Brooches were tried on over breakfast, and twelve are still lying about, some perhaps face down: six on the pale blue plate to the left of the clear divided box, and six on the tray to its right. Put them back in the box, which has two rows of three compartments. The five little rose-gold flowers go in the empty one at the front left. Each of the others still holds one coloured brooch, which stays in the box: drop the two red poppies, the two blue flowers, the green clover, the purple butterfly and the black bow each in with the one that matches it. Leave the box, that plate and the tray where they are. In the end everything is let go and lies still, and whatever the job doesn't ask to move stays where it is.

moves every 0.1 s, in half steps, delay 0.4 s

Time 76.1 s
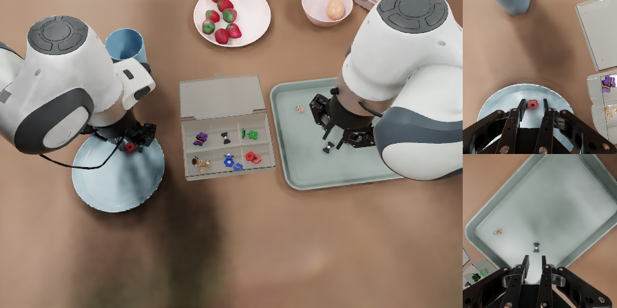C569 R551672326500600500580500440027e622528272 L449685326500600499599500489036e404534260

R500508503500500500506 L498498499500500500464
R499516507500500500506 L498498499500500500463
R502532510500500500505 L498498499500500500465
R504548511 L497498497500500500480
R502562510 L495486496500500500480
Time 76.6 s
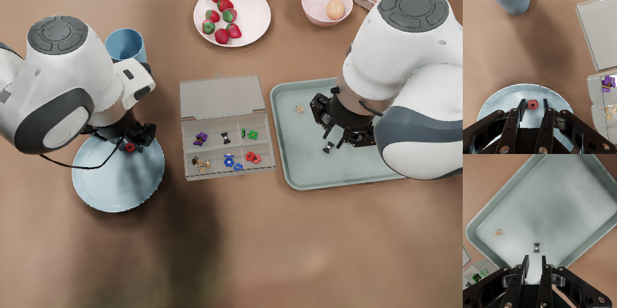C569 R551672326500600500580500440027e622528272 L449685326500600499599500489035e404534260

R502574507 L497476495500500500480
R500574506 L500454494
R500568503 L502434491
R497554503 L527424487500496500490
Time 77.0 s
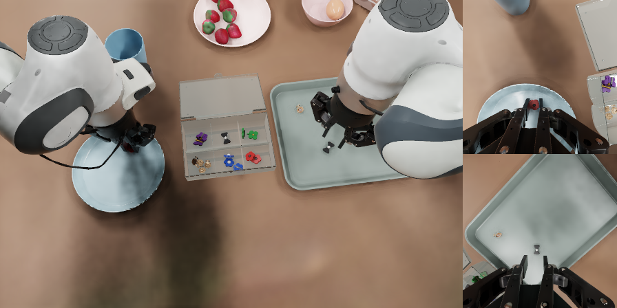C569 R552674327500600500579500439032e621529272 L449685326500600499599500489020e404534260

R496544505 L550424479497492500490
R496532505 L590442472496486499490
R495524506 L621464470493482499490
R495520506 L657482469493480499490
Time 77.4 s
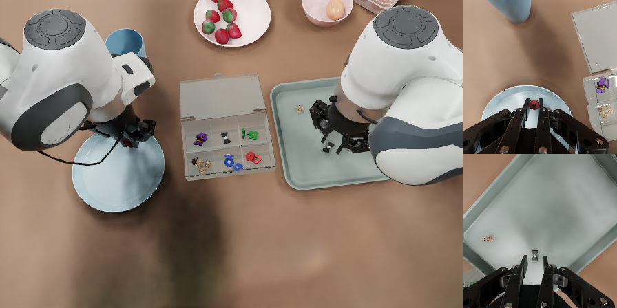C569 R553682327500600500579500438032e618532275 L450681328500600501599500488020e404533258

R495520506 L678494469491478498490
R496520507 L689506471491476498490
R496518507 L694514475491476498490
R498514506 L680518481491476498490
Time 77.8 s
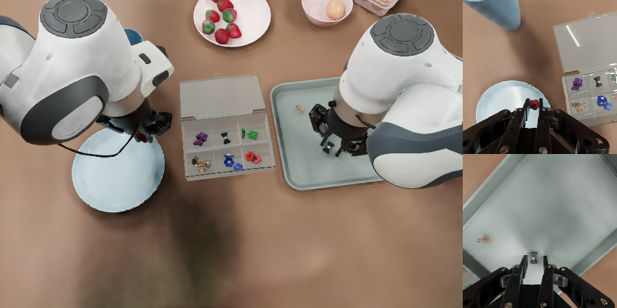C569 R553684326500600499579500439032e617533276 L461673326499600503600501494020e407530253

R499508504 L665520487492478501490
R500502503 L631520495492482501490
L608518501493484502490
R502496501 L569528506495490503490
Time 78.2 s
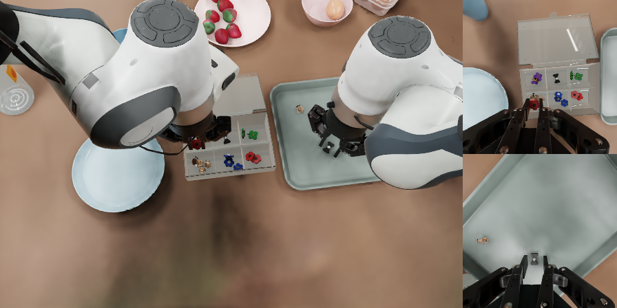C569 R553686327500600499579500439032e616534277 L488670321500600503600499505020e417534255

R503496500 L540536508496494502490
R503496500 L519544509496496502490
R503496500 L508548507
R503496500 L505544507
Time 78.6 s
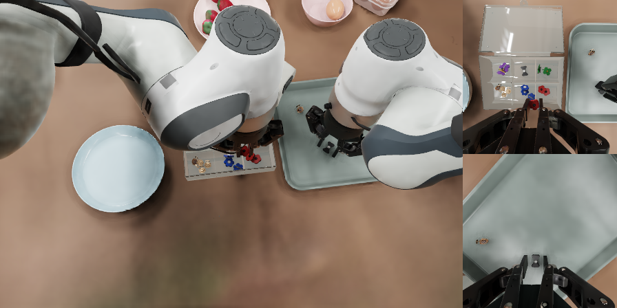C569 R552687327500600500580500439032e615535278 L509671319501600502599499514020e426541258

R501496498 L507538504
R501496498 L509526502
R501496498 L509518502
R501496498 L509512502
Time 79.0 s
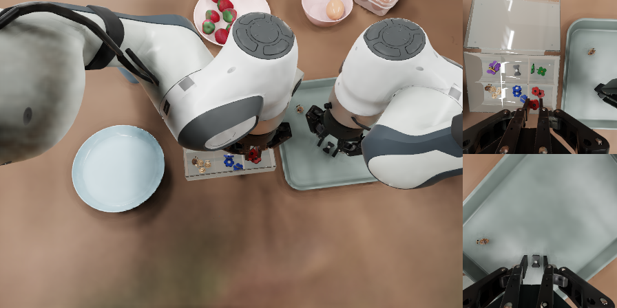C569 R552687327500600500580500440032e615535278 L511676319501600500599499516020e429545261

R503496497 L509508505
R503496497 L510508504
R503496497 L510508504
R503496497 L509508502
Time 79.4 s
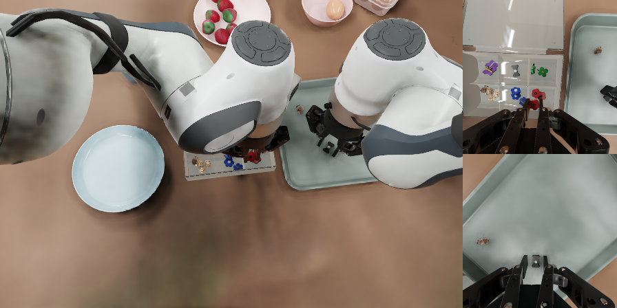C569 R552687327500600500580500440032e615535278 L511680319500600500599500516020e430547262

R503496497 L509508502
R503496497 L506508502
R503498497 L503504503
R503500497
R504500495
R503500497
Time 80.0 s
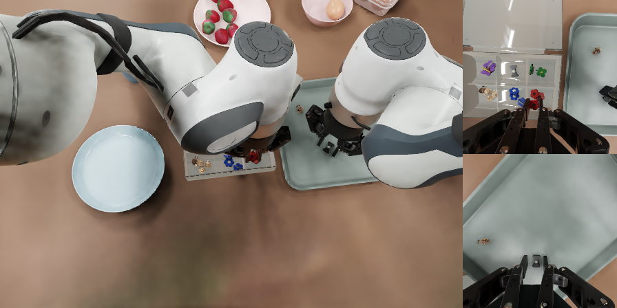C569 R552686328500600500580500440032e615535278 L512680319500600500599500516020e430547262

hold
hold
L497498497
L497498497
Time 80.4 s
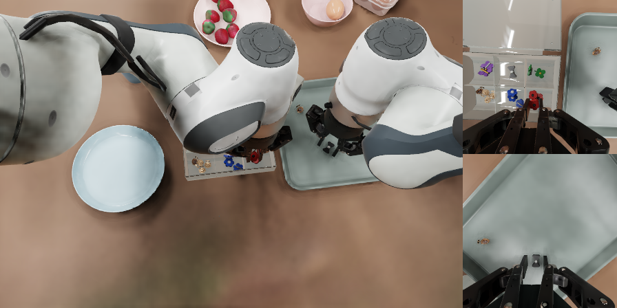C569 R552686327500600500580500440032e615535278 L512681320501600500599500517020e431548263

hold
L497498497
L497498497
R501500498500500500467 L497498497499500502514
R501500498500500500467 L495498496499500502507
R501500498500500500468 L494488495499500502507
R501500498500500500485 L492480493
R503490497500500500486 L491454492
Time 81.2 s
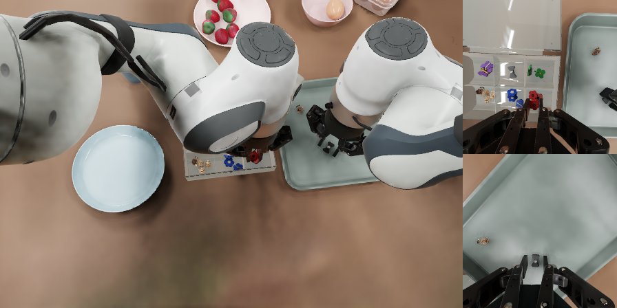C569 R552686327500600500580500440032e615535278 L512681320501600500599499517020e431548263

R503478497500500500486 L489430491
R503456497 L486402488
R500436497500498500490 L485384484
R476428500500488500490 L461378477
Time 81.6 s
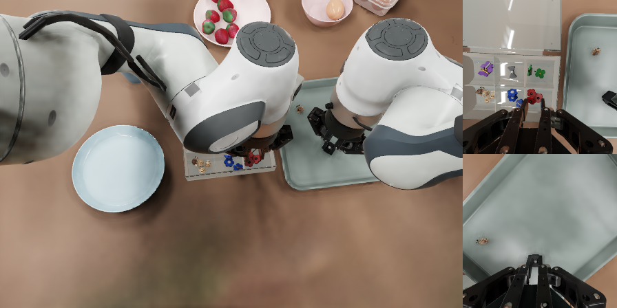C569 R553686327500600500580500440014e615534277 L512680320500600500599500517027e431548262

R452426503500478500490 L438382470
R411446511499464502490 L398400462494502498500
R378468519499452502490 L368418457493504496500
R346494528498442499490 L338446449493504496500
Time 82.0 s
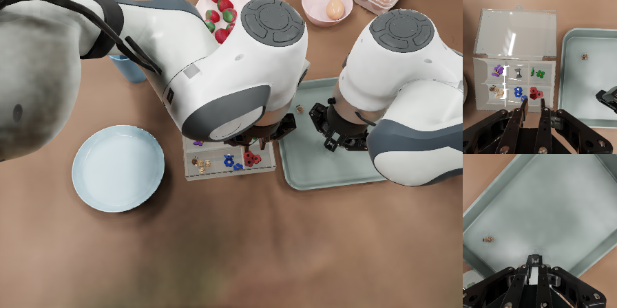C569 R552681327500600500580500440014e617532275 L512668321499600502599501517027e428542258

R327514532498434499490 L320466445494504498500
R313532536497432497490 L312482443495504496500
R309542538496432499490 L311490440498504493500
R323546537496440499490 L320494442498506493500
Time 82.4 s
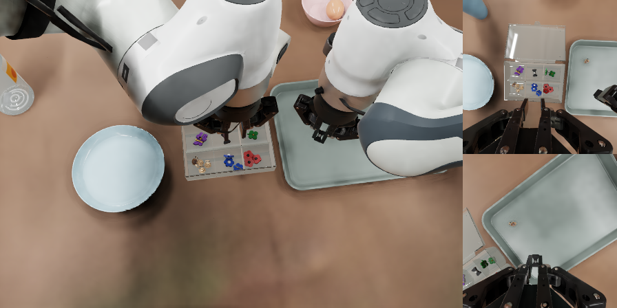C569 R542669327499600501590501455014e618531273 L500654320498600502598501517027e419532250

R338544534497446500490 L327492446501504493500
R373546530497460500490 L355490454502504494500
R404548525497470500490 L379490459502504494500
R438556520497482500490 L421490469502504494500
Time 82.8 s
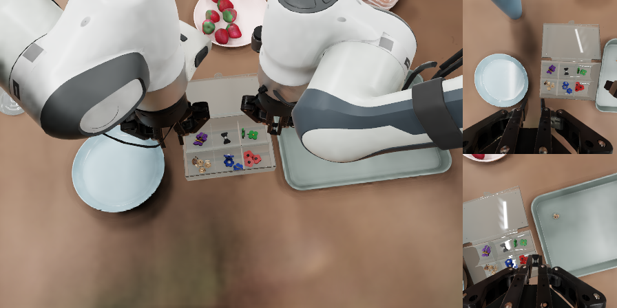C569 R519667330500600501599500488014e609539278 L473652315498600499599503517027e408523238

R459564514497490500490 L452492477502504494500
R474566509498494499490 L479494485501504493500
R479564506 L494496489501504493500
R480554504 L499496492501502493500
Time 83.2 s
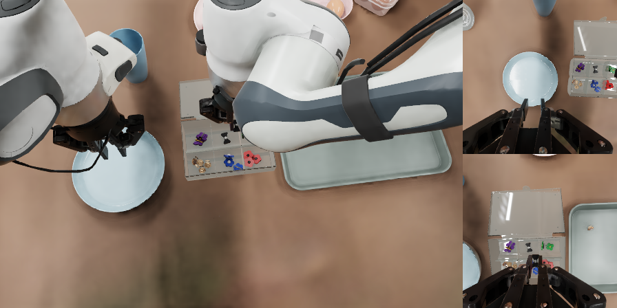C569 R503670333500600501600500508014e600551283 L450652310497600499599503516027e402518226

R480546504 L500496494501502493500
R481536507 L500496494501502493500
R481530507 L500496494501502493500
R479528509 L498496496502502494500
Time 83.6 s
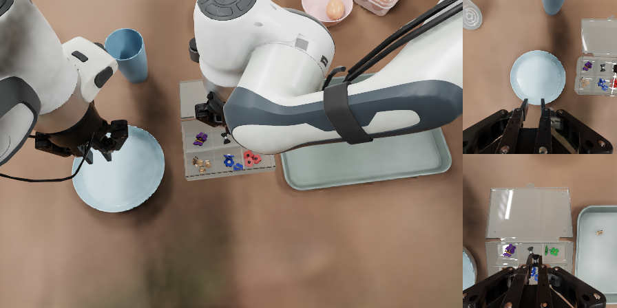C569 R501676333501600500599499511014e598556284 L446651308497600499599503516027e401517222

R479528509 L495494496
R479528509 L497496497
R479528509 L500496497
R481526507
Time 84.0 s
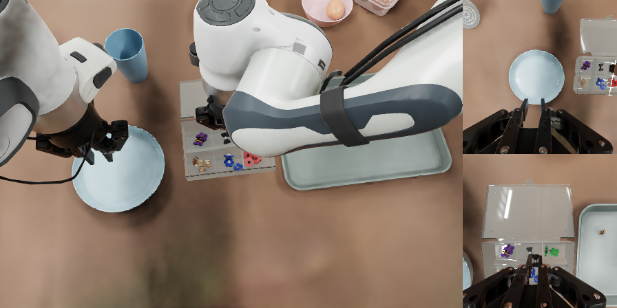C569 R501678333502600500599498511014e597558285 L446651308499600499599501515027e401517222

R486522507
R490512505 L504502501
R496502505 L504504501
R500494503 L504504501
